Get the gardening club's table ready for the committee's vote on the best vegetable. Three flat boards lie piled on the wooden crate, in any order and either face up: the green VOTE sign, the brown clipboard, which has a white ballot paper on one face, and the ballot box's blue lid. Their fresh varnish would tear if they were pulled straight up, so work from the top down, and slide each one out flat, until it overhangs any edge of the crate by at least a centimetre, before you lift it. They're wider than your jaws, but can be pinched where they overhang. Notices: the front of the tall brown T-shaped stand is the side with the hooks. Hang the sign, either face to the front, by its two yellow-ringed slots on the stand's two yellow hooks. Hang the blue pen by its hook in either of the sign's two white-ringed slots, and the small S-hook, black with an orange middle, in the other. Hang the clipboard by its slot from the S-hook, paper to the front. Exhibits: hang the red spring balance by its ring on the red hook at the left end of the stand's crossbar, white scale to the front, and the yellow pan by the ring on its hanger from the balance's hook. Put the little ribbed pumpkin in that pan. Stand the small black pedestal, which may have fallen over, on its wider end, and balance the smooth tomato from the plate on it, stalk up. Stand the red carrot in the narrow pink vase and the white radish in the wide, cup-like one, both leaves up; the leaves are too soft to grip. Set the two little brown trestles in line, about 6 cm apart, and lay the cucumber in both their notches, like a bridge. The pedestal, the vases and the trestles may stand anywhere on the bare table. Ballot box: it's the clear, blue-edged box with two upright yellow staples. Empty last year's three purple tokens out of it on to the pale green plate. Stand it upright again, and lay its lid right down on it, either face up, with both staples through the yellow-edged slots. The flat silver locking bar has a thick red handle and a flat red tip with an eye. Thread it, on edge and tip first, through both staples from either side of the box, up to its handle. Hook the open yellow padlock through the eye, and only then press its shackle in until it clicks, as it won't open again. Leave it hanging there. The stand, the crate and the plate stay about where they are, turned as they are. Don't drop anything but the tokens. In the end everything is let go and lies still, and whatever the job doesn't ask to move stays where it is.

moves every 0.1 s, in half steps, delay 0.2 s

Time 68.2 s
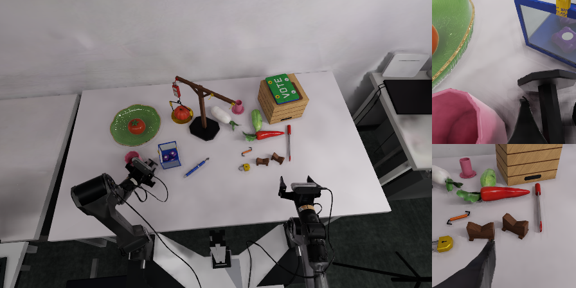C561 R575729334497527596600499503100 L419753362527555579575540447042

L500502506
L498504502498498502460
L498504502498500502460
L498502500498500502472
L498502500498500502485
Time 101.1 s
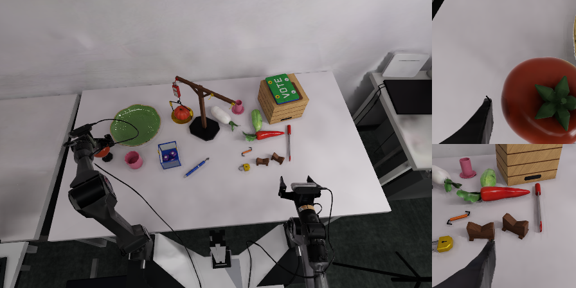C561 R575729334497527596600499503100 L369730374472586543588505547099

L507464482
L498482494
L496486496
L496484498
L496486498
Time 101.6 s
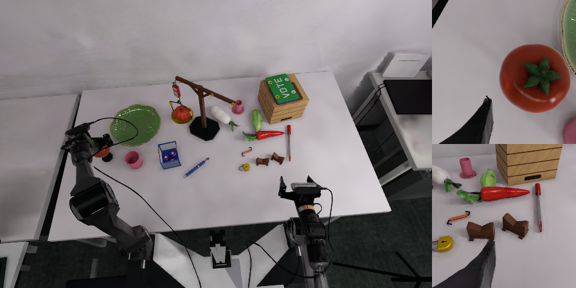C561 R575729334497527596600499503100 L372723370473586543588505546099

L496486498
L496490500
L496494500
hold
hold
hold
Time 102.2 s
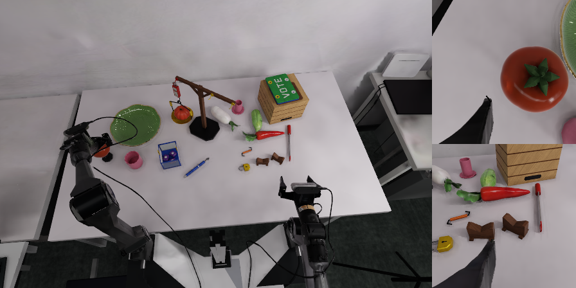C561 R575729334497527596600499503100 L371721370472586543588505547099

hold
L527498512504504498500
L555496525510510497500
L568496532512514495500
L582496533516516493500
L588492531519516491500
L593488527519516491500
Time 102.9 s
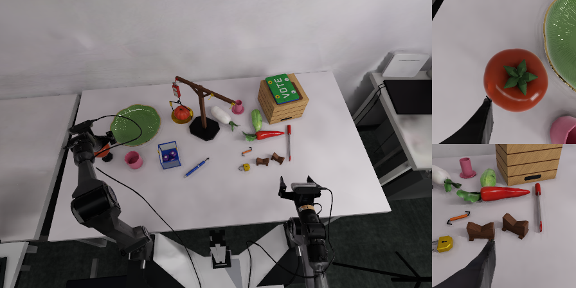C561 R575729334497527596600499503100 L377719372475584548590503543099

L571492522514512495500
L571490516514512495500
L578486510516512493500
L590482509521514491500
L570486508516512493500
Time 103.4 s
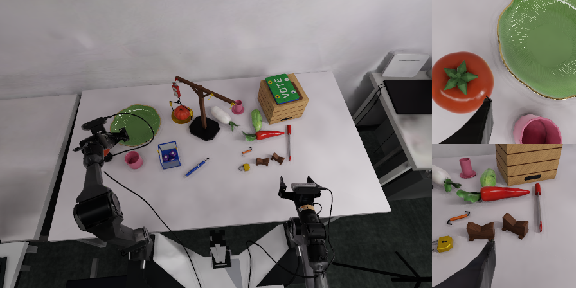C561 R575729334497527596600499503100 L392716376483579559594496534099

L570484504516512493500
L576480498517512491500
L588476495521514489500
L568484496517510491500
L567484492517510491500
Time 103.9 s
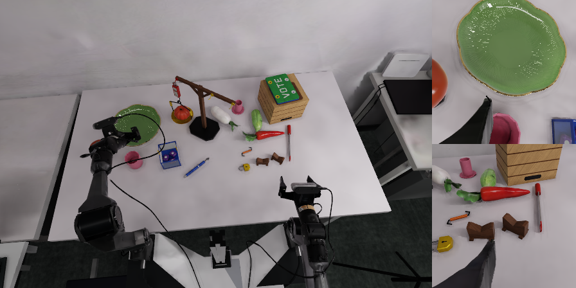C561 R575729334497527596600499503100 L404712377491573568596489525099

L571480486517510491500
L583476481521514489500
L563482483517510491500
L563484479517510491500
L568482474517510489500
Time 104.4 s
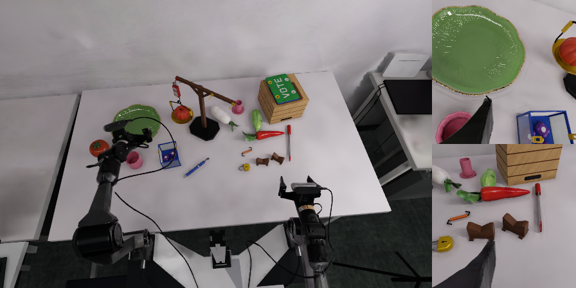C561 R575729334497527596600499503100 L420706374502563578597480514099

L578478466521512487500
L557484475515508489500
L556486469517508487500
L560488461517508483500
L571486454521510481500
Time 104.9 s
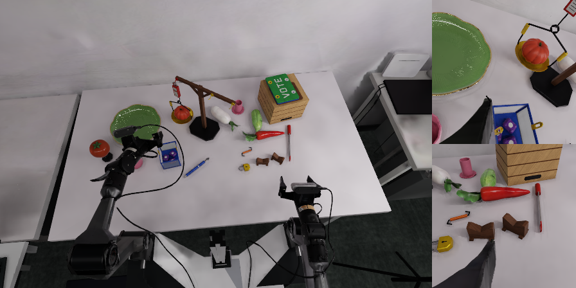C561 R575729334497527596600499503100 L433702369512553584596474503099

L552492467515508485500
L550504463515504483500
L555514455515504479500
L559520449515502477500
L540544466507494482500
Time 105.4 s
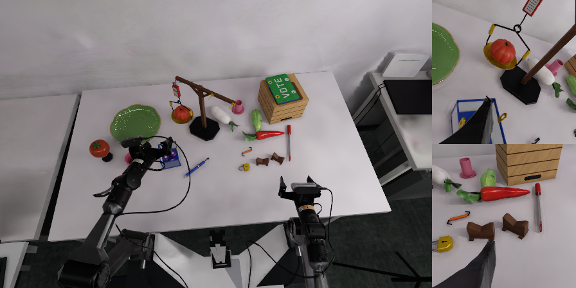C561 R575729334497527596600499503100 L444699360522540589593464493099

L523568483497484490500
L508586494492480500500
L496598504487476511500
L490604507485476521500
L486594507485478523500
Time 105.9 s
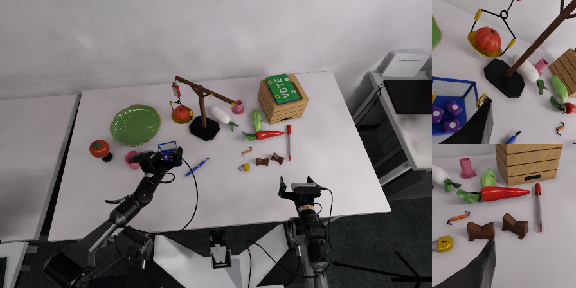C561 R575729334497527596600499503100 L452708355522534591589456495099

L480596505484478531500
L476594505486480535500
L478576501490484532500
L478566499492486532500
L478560497492488532500
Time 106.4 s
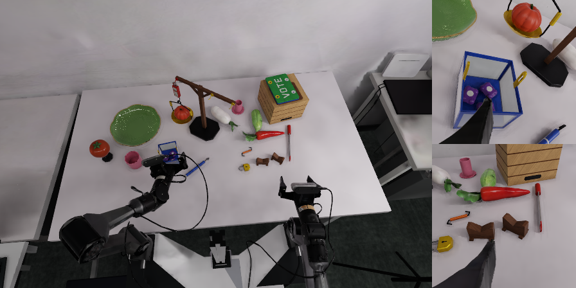C561 R575729334497527596600499503100 L451725357503545589595472511099

L478558495492490532500
L482544495495492524500
L484534495497494522500
L486530495499494520500
L486528495499494520500
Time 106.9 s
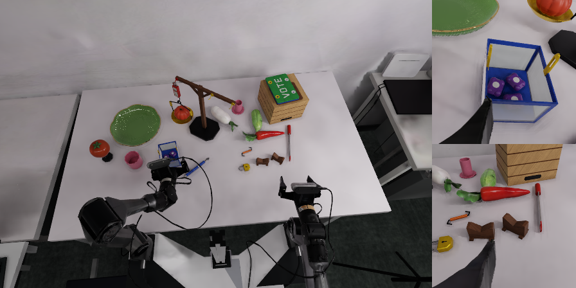C561 R575729334497527596600499503100 L448735357489548587598489518099

L486526495499494518500
L486524495497494518500
L488522495497496518500
L490520497499496516500
L492514498499498512500
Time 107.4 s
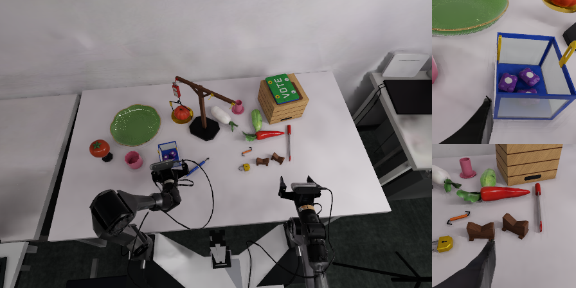C561 R575729334497527596600499503100 L447739357482547586598500521099

L494508498502498508500
L496504498
L498504498
L498504498
L498504498
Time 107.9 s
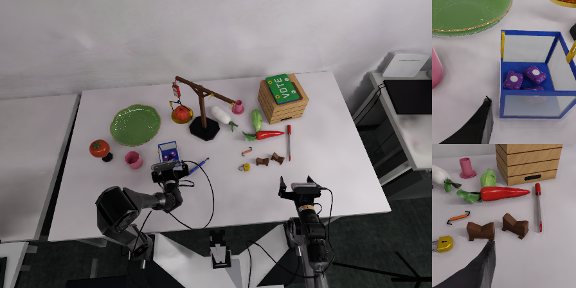C561 R575729334497527596600499503100 L446741357479547586598505521099

L496504498
L498502498
hold
hold
hold
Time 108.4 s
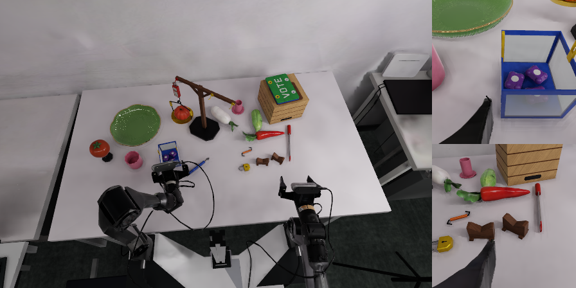C561 R575729334497527596600499503100 L446741357478546586597507522099

hold
L493512520
L488522539
L487526551
L495526552
L498522544
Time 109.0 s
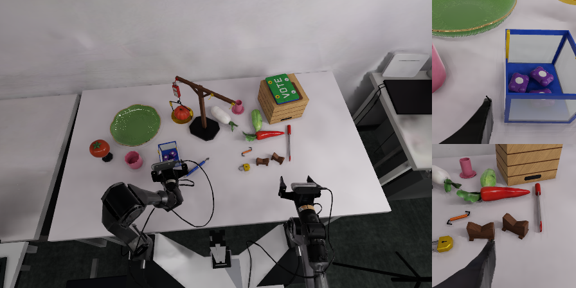C561 R575729334497527596600499503100 L445743359476546586597507523099

L500520536
L498516528
L499514524
L499510520
L501508514
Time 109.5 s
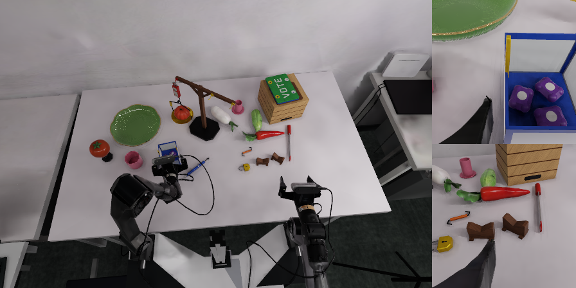C561 R575729334497527596600499503100 L443748367477546586597507523099

L501508514
L499508516
L499508518
L501506514
L502506508
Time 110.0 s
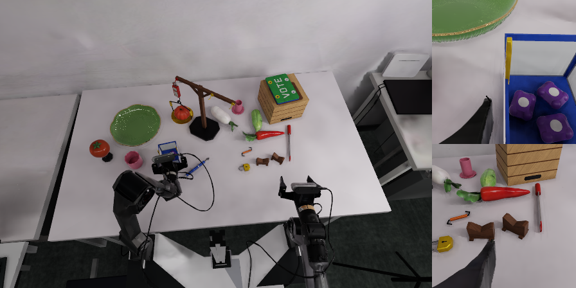C561 R575729334497527596600499503100 L442749370477546586597507522099

L502504504
L502502504498500498492
L502500504498500498492
L500500504498500498485
L500502502498500498485
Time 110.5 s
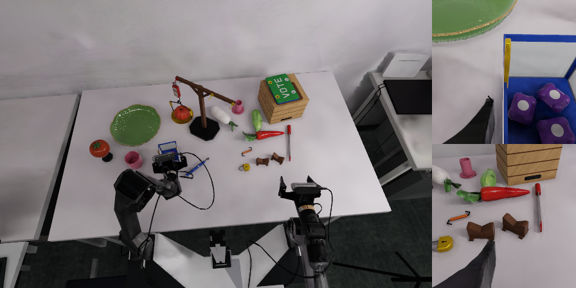C561 R575729334497527596600499503100 L442750371477546586597507522096

L500500502500500500485
L500498502500502500485
L500498502500502500492
L500498500500500500492
L502500500500500500492
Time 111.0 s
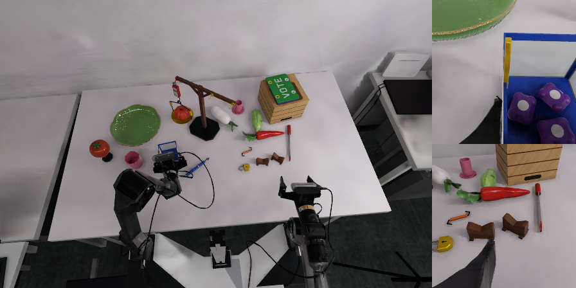C561 R575729334497527596600499503100 L442750371477547586597506522082

L502500500
L500498500
L500498500
L502484498
L502470498
L498446502
L495424510506496498490
L488406535516488493490
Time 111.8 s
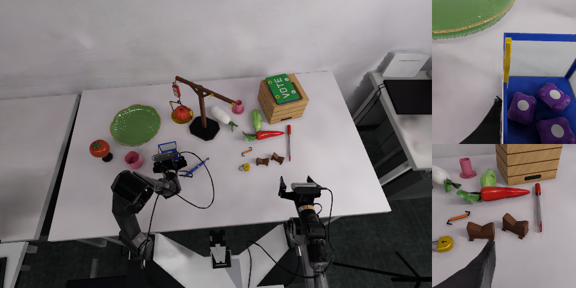C561 R575729334497527596600499503100 L442750370478550584597506522082

L483396557525480485490
L472402575527470481490
L463410582529466478490
L457420582527466479490
L453430582525466481490
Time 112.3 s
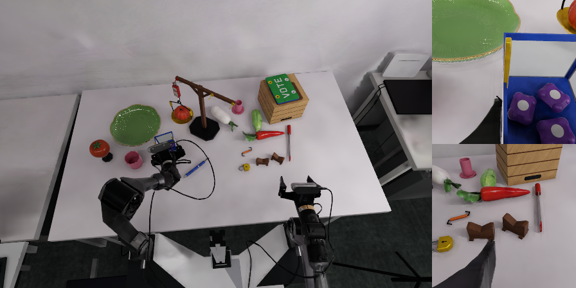C561 R575729334497527596600499503100 L441737378474547584595495532082

L463448562521472485490
L461454562519474487490
L454456566521472487490
L457456562521474487490
L452458565521472487490
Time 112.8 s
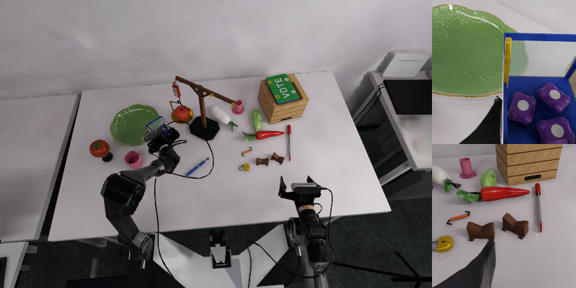C561 R575729334497527596600499503100 L436730391464543583585480548082

L448462569521470487490
L450464565519472489490
L444470565521470489490
L440474567521470489490
L438476567521470489490
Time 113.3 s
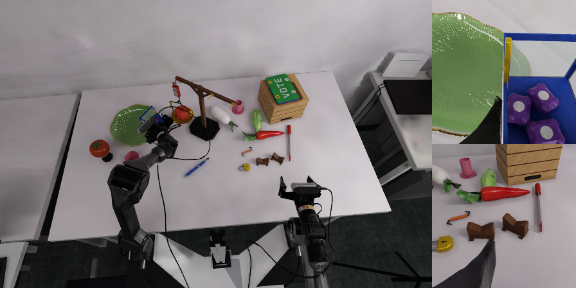C561 R575729334497527596600499503100 L429728405454541579573467559082

L434480566521470489490
L434484564521470491490
L437486561519472491490
L452480541516478495490
L456478534514482497490
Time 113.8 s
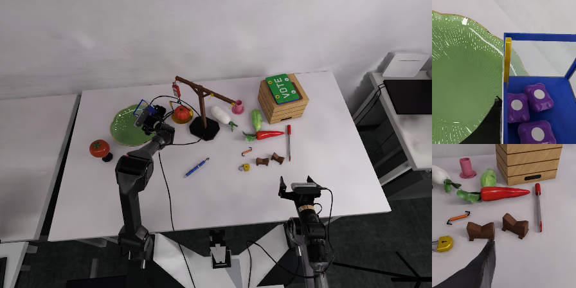C561 R575729334497527596600499503100 L419732419445540573558456568082

L460476530514484499490
L462476530514486499490
L465476524514486501490
L467474520514488501490
L473470517512488501490
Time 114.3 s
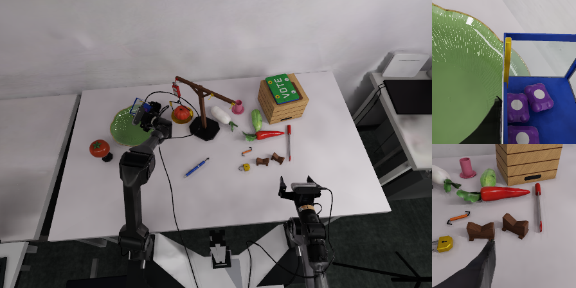C561 R575729334497527596600499503100 L413736425440541569550451571082

L475466515512490501490
L475466515512490503490
L475466515512490503490
L475466513512490503490
L479464509510492503490
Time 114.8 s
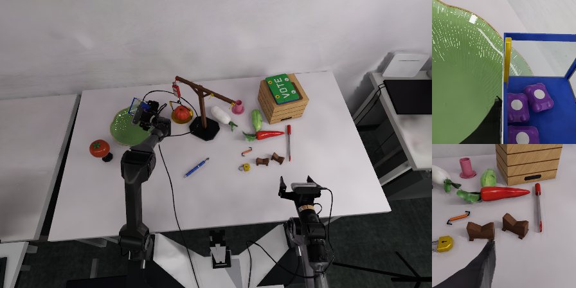C561 R575729334497527596600499503100 L410738428439541568545448572082

L482462505510494505490
L484458503510494505490
L486458503510496507490
L488458503510496507490
L488458503510496507490
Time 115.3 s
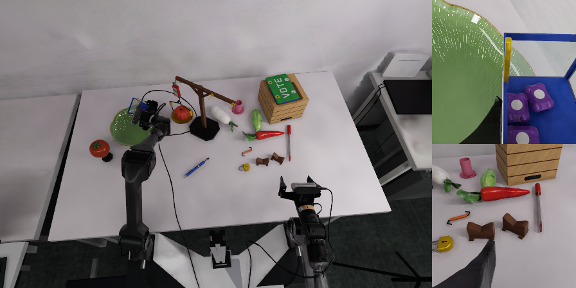C561 R575729334497527596600499503100 L409739429438541567543447573082

L488462503508496504490
L492468504506498502490
L496476502
L500486500
L502496500
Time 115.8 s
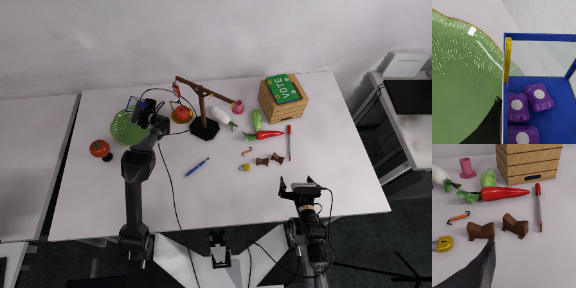C561 R575729334497527596600499503100 L407736430436538567543445572082

hold
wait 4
L504500504512496493490
L508498506523492483490
L506496508533488476490
L504500506536486472490
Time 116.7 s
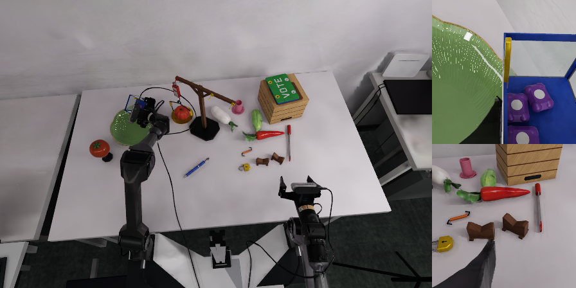C561 R575729334497527596600499503100 L407734430436537567542444571082

L504504506536486472490
L504506506536486472490
L504508504536486472490
L504508502536486472490
L504506500536488472490
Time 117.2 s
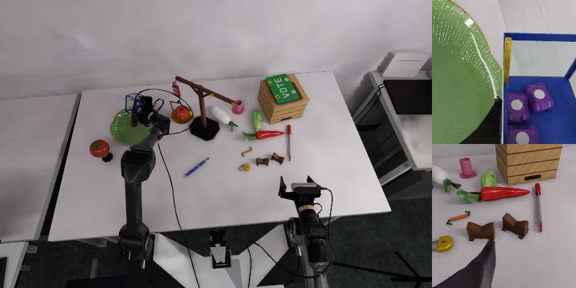C561 R575729334497527596600499503100 L407732432435531569522420557082

L502506496536488472490
L500508494536488472490
L500512492536488472490
L497512490534488470490
L495510488534488470490
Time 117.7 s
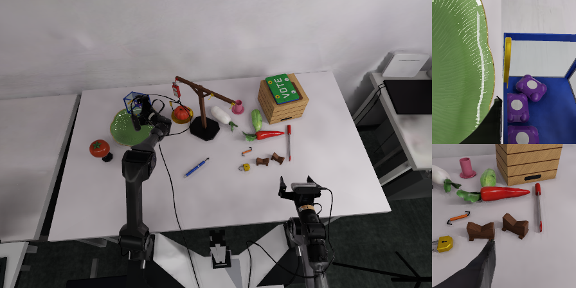C561 R575729334497527596600499503100 L407730433434526571502407537082

L493508486532490468490
L489504483530490468490
L489496483530490466490
L489490483532488466490
L489488483532488464490
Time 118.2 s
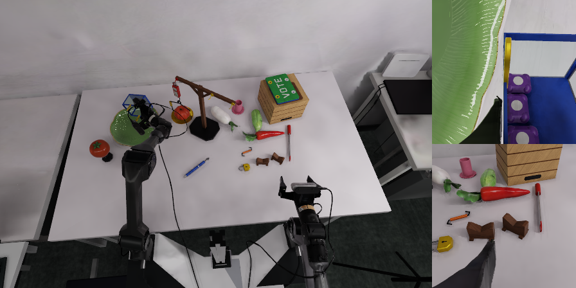C561 R575729334497527596600499503100 L407731431435525572477403512082

L487490483532488464490
L483492483530488464490
L483492483530488466490
L481494483530490466490
L481496483530490466490
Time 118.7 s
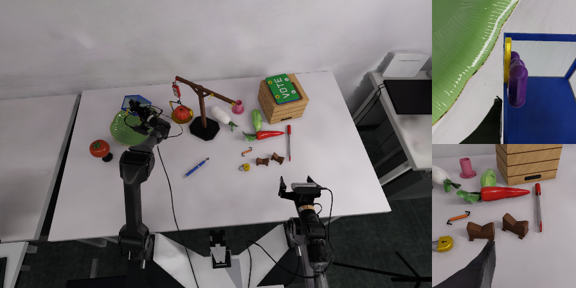C561 R575729334497527596600499503100 L406727429436525572453412489082

L481498483530490464490
L481498483530490464490
L481500483528492463490
L483500485528492465490
L487504487519494475490
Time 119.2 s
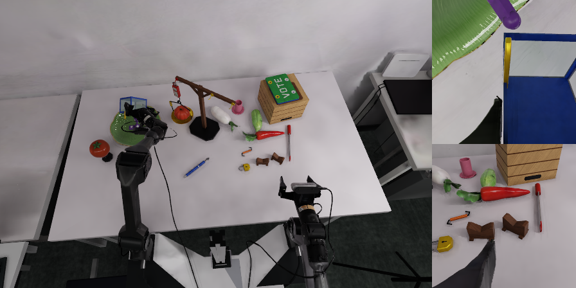C561 R575729334497527596600499503100 L403724427436525573436430467082

L487504487519492475490
L487504487520492473490
L487506487517494477490
L488506491511496485490
L492510494504498494490
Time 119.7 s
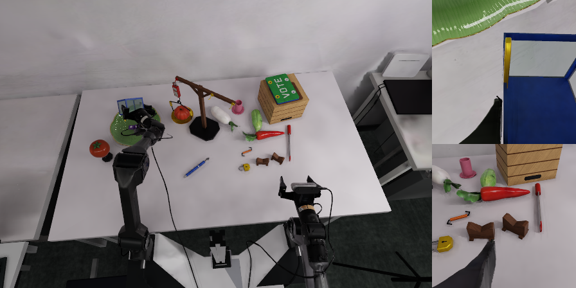C561 R575729334497527596600499503100 L401722425437525574426450454082

L496510494
L496510494
L496510494
L496508496
L496504496
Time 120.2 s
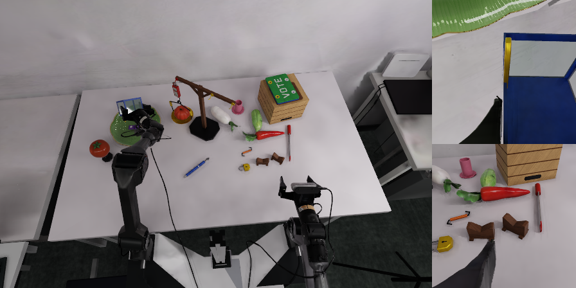C561 R575729334497527596600499503100 L400722425438524574425455452082

L496502498
hold
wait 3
L508500504487502511490
L516502509477506525490
L519500513470508534490
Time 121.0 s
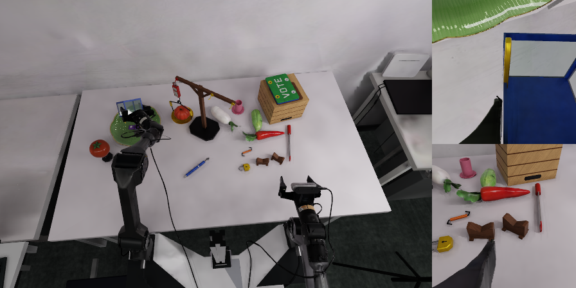C561 R575729334497527596600499503100 L400723424438525574425454452082

L519500515468508538490
L523502515466510538490
L525502515466510538490
L525502517466510538490
L525502517466510538490
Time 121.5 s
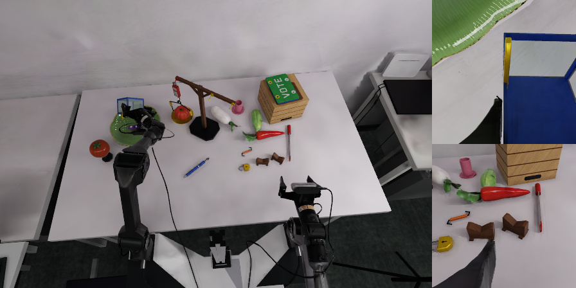C561 R575729334497527596600499503100 L401723426436525572436430467082

L521504517466510538490
L519504515466510538490
L519506515466510538490
L519506515466510538490
L519506515466510538490
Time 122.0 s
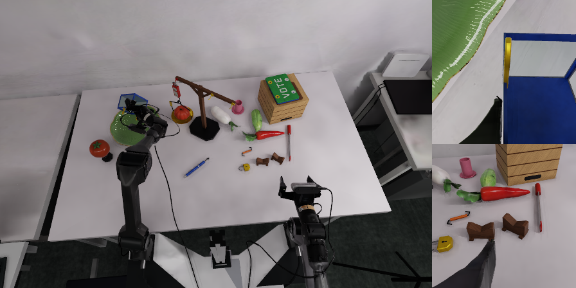C561 R575729334497527596600499503100 L404723429435524572456411489082

L519504515466510538490
L519504515466510538490
L519504517464510536490
L517502515464512534490
L513500511462512532490
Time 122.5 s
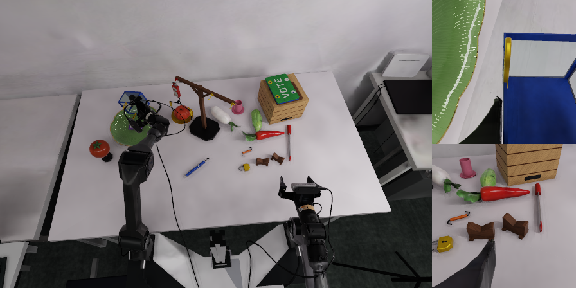C561 R575729334497527596600499503100 L405724431433523571480403513082

L513500511460514532490
L515500513458514530490
L526498509458516528490
L534496504460518528490
L555494483465524526490
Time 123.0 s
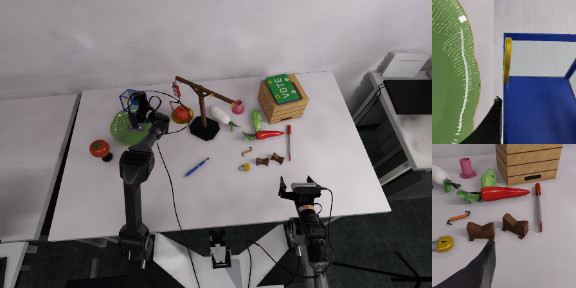C561 R575729334497527596600499503100 L405724431432525569502407537082

L576486468469528522490
L574486466477526517490
L574494460479526517490
L573502452479526517490
L571506452479526517490
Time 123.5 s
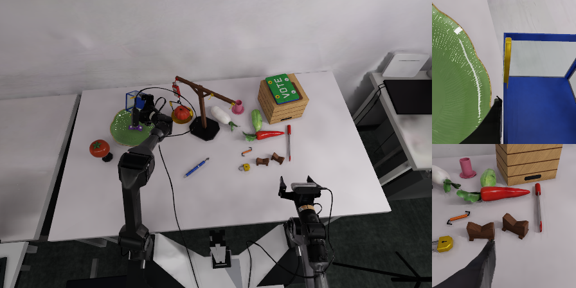C561 R575729334497527596600499503100 L412722426435529570523420556082

L573510448479528519490
L571512444479528521490
L563514449481526519490
L561518447479526519490
L559522443479528521490
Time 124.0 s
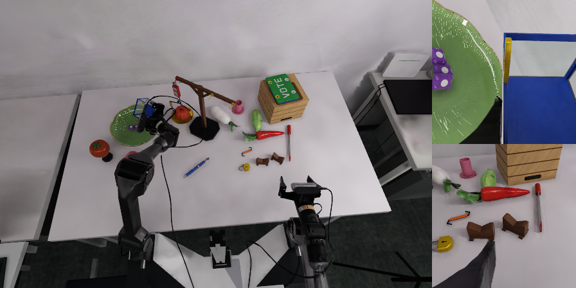C561 R575729334497527596600499503100 L424722413443533575543433561082

L551520449481524519490
L551526445481526521490
L551530441479528523490
L545526448483524521490
L543528444481526523490
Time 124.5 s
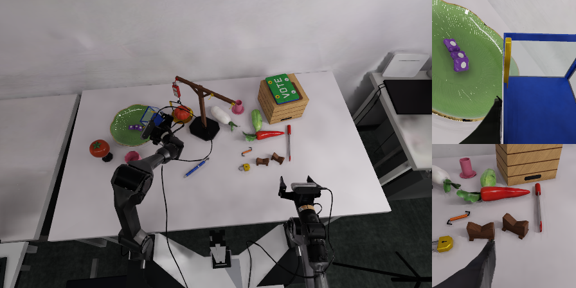C561 R575729334497527596600499503100 L433725401451536580560448560082

L542530436481528525490
L533528446483524521490
L531530442483524521490
L532534436483526525490
L527528445485522521490
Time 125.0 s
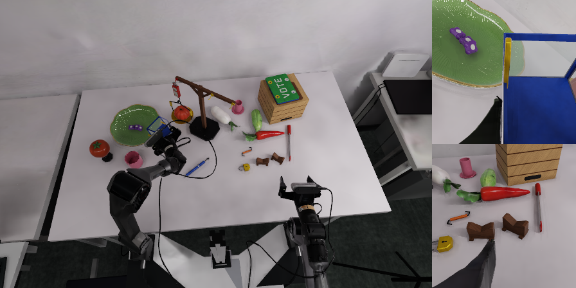C561 R575729334497527596600499503100 L439729390459539583575463555082

L523530439485524523490
L520532431485526525490
L515528443487522523490
L511528443487524523490
L507524442487522523490
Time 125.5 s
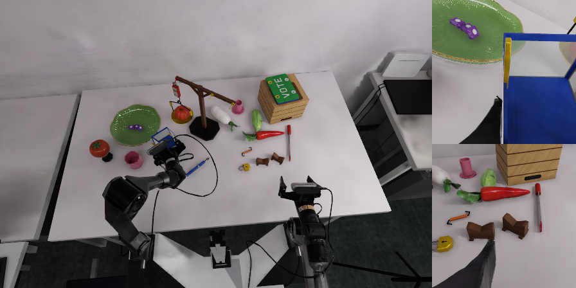C561 R575729334497527596600499503100 L443735377468542585588481543082

L507524440487522523490
L504520460491516518490
L500518466493512514490
L498516470493512514490
L498514468493512514490
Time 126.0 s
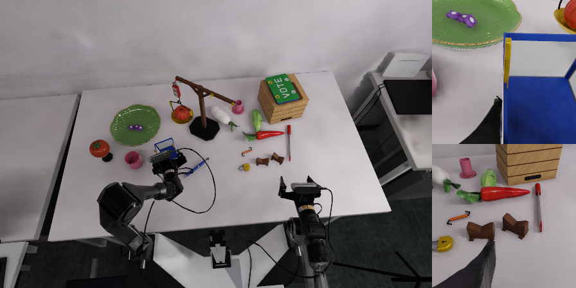C561 R575729334497527596600499503100 L444738367474545586595494531082

L498514470493510514490
L499514474493508512490
L497514476495508510490
L497514478495508510490
L495514476495506510490
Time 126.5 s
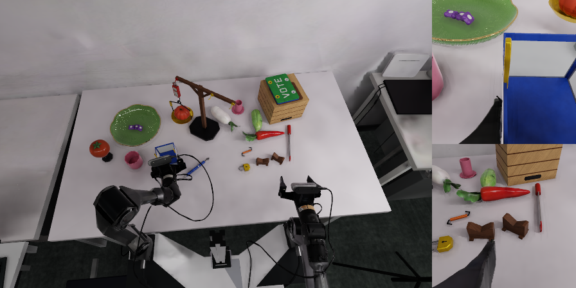C561 R575729334497527596600499503100 L444739362478545586597500525082

L497512480495506510490
L497510486496504508490
L497510490498502506490
L496510494498500506490
L496510494
